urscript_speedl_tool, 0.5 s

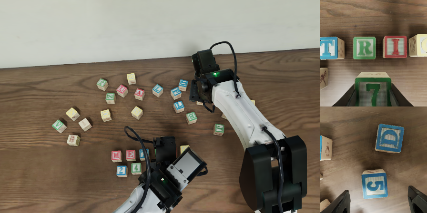R 144 687 391, 8 92 38, 99 -2 -17, 56. L 4 679 146, -4 88 48, 100 1 6, 29. Camera 749, -1 89 45, 100 1 0

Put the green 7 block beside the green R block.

speedl(in_tool([-0.017, 0.000, 0.028, 0.01, -0.03, -0.05]), a=5) # right
rq_move(100) # right
speedl(in_tool([-0.009, 0.001, 0.016, 0.00, 0.00, 0.00]), a=5) # left
rq_move(215) # left
